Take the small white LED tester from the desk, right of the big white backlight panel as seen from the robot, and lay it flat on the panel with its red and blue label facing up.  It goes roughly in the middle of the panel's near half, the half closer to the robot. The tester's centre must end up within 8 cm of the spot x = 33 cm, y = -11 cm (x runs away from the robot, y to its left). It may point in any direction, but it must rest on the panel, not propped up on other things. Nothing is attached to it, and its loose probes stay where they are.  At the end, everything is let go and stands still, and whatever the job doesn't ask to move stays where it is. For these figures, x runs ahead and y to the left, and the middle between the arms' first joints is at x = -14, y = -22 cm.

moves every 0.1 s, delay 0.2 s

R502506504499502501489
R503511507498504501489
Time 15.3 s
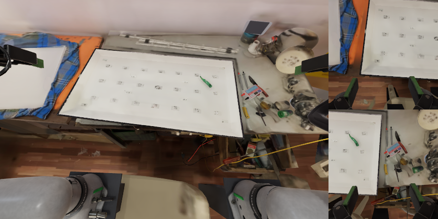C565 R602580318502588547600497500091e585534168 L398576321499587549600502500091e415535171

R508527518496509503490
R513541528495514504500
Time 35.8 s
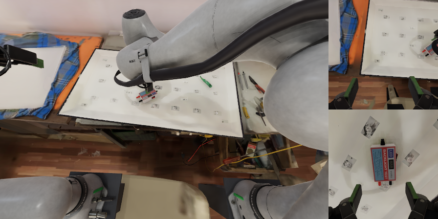C565 R470647350494600495554499416080e553533278 L398576321499587549600502500091e415535171

R503502498
R503502498
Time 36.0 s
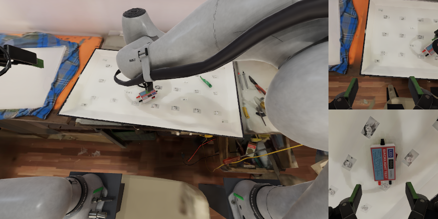C565 R471647350494600494554499416080e554533278 L398576321499587549600502500091e415535171

R503502498
R503502498
R503502498
R502501498
R502501499
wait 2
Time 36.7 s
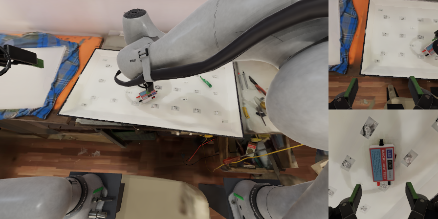C565 R471647350494600494554498416080e554533278 L398576321499587549600502500091e415535171

hold
hold
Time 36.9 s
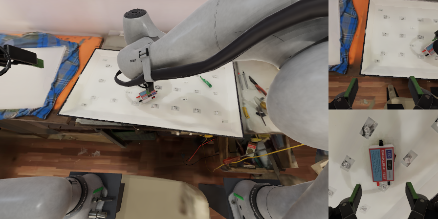C565 R471647350494600494554498416080e554533278 L398576321499587549600502500091e415535171

hold
hold
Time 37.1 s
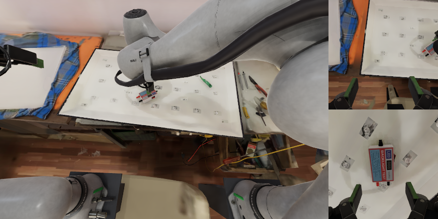C565 R471647350494600494554498416080e554533278 L398576321499587549600502500091e415535171

done
